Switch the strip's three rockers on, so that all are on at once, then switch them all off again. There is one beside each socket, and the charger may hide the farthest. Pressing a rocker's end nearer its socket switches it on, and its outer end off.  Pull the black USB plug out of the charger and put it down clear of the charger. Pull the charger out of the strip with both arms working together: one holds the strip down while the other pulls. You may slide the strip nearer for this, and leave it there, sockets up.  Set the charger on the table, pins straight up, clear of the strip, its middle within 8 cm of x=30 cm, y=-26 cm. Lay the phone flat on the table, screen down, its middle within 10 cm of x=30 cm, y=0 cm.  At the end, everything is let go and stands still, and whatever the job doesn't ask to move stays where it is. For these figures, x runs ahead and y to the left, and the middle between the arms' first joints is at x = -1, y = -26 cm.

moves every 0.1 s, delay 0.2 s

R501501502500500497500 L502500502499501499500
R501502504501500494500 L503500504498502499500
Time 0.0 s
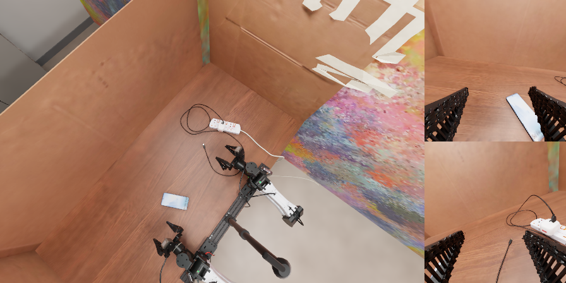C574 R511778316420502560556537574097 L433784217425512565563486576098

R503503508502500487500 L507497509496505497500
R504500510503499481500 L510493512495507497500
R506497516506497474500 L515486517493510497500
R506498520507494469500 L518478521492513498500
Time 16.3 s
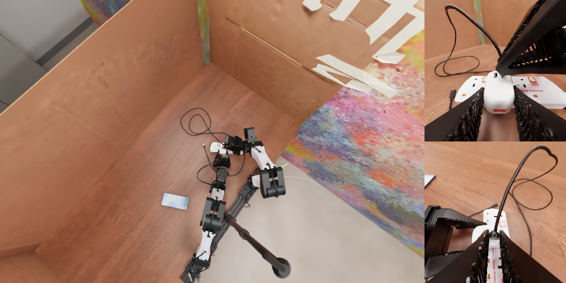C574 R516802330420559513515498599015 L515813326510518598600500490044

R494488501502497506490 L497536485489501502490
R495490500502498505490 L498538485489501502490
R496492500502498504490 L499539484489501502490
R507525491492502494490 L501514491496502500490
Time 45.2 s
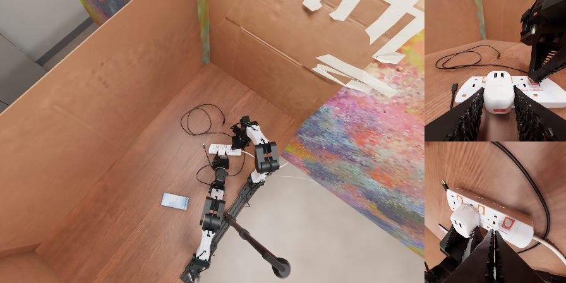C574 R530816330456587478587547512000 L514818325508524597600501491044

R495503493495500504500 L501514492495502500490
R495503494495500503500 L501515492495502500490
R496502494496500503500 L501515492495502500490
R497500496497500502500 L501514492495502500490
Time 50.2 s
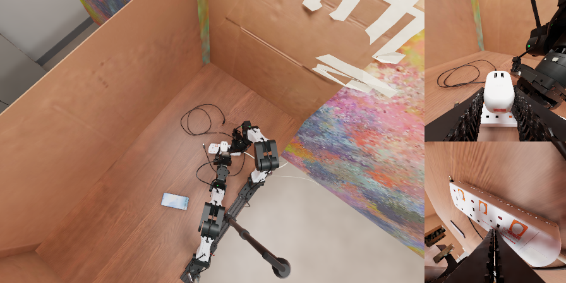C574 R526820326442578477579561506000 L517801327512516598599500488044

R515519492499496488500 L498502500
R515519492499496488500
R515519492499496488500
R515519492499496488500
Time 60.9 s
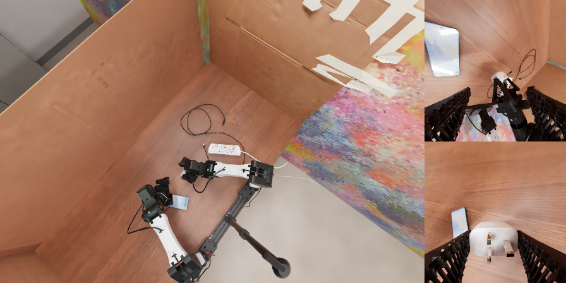C574 R461803289445583501541526587069 L444780270516584552493448585091

R507531490509498480490 L479497446474501542500
R506532494508499485490 L479498445473500541500
R504529500506501491490 L480497450475500537500
R504526502505501495490 L481494454477499534500
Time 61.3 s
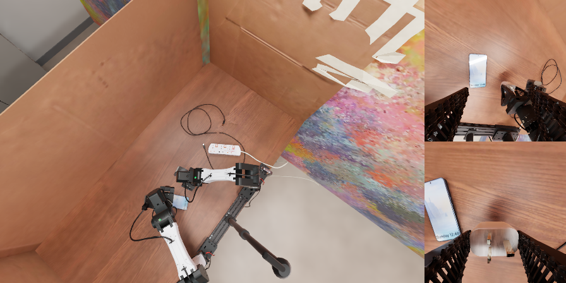C574 R464815281473596505540507592069 L441778254478592531516472595097

R503519504504501498490 L483493464482499527500
R505516503504501498490 L485493472486499522500
R510516503503501496490 L489494481490500515500
R511514503503501496490 L492496488493500510500
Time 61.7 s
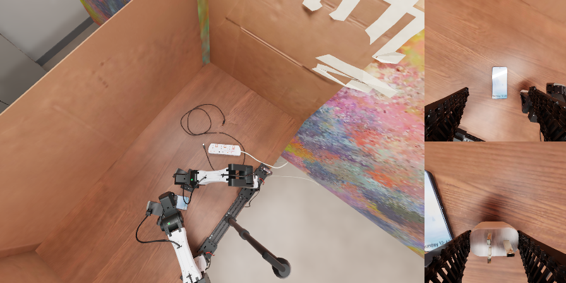C574 R462820281474596506540505592069 L437777244454587516521493598097

R511512503503501496514 L495497492495500507500
R511510503503501496509 L497498493496501505500
R511510503503501496505 L498498494496501504500
R511510503503501496500 L498498495497501504500
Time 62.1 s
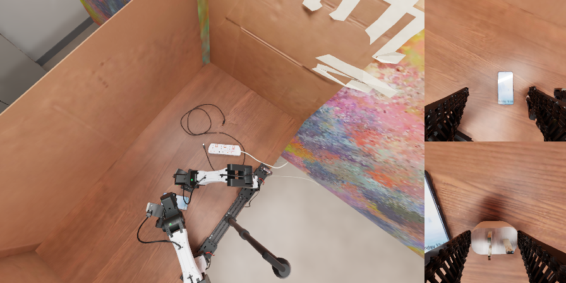C574 R462821281474596506540505591080 L435777242449585513521497598097

R511510503503501496500 L499498496498501503500
R509508502503501497500 L499499497
R506506501502500498500
R503503501501500499512
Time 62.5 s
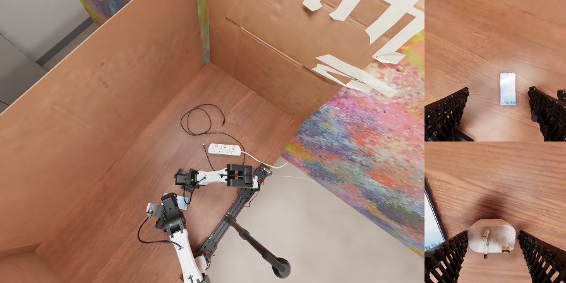C574 R464822282476597508541503591078 L435777241447584512521500598097

R501502501500500499512
R500500500500500500506
hold
hold
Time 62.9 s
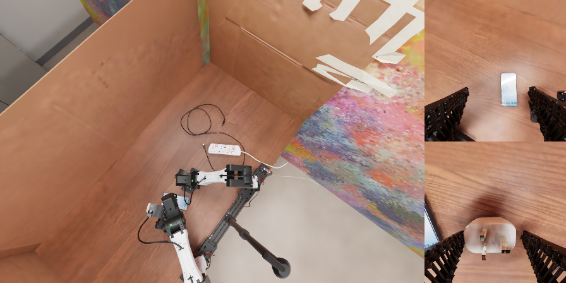C574 R465824282478597509541501591089 L435776240446584511522501598097

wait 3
R500494500
R500489500
R500479500 L501504503
R497469500 L503509505
R492454502497502507500 L505519509
R489444504495503511500 L506526512
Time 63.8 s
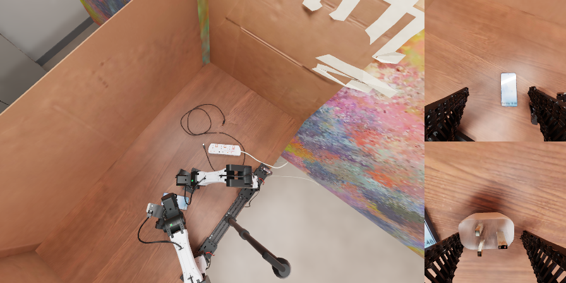C574 R468823282483598509541498591089 L435777241446584512522501597097

R493440507490506516500 L508537514
R497442512485510519500 L509546516498498500500
R505444515480513523505 L510551516497497499500
R512449515475514524505 L509551516497496499500
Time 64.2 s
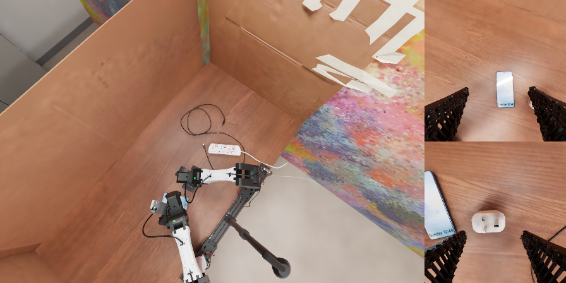C574 R467807285471596506546508589089 L438787246446583515525499597097

R514455512474513524505 L507548514498496500500
R512458509474512523500 L506547511498497500500
R510467502477508519500 L504541506498497500500
R507472499480505515500 L503536503498497500500
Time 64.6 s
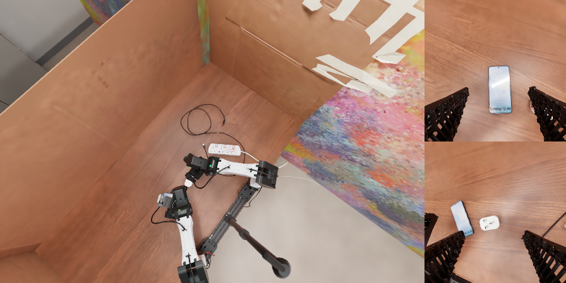C574 R471793293447584495555539574096 L441802252447583514524499597097

R504481495486502510500 L501528500498497500500
R502485494490500507500 L500522498498497501500
R501489494494499505500 L500515498498498501500
R500491496496499504500 L500511498
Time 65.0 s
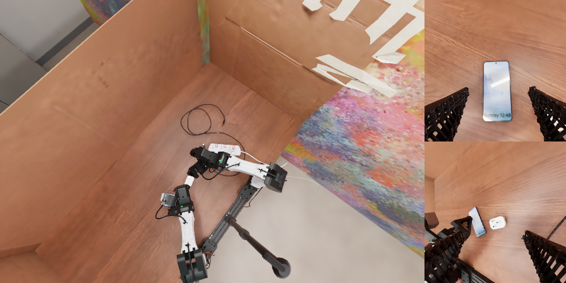C574 R473788294437577488554554564096 L442811253447584513523500597097

R500491497497499504500 L499508499
R501492498498499504500 L499508499
R501492498498499503500 L499508499
R500493499 L499507499
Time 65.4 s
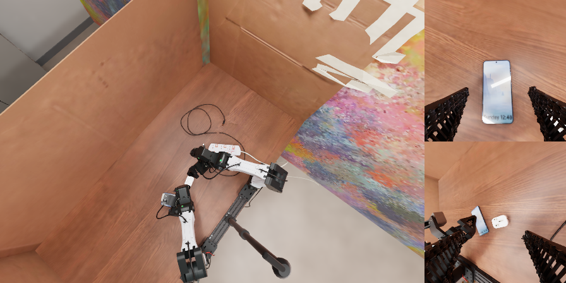C574 R473788294436576486553556563096 L442812253446583513523500597097

R500495499 L500505499
R500497500 L500502500
R500497500
R500498500
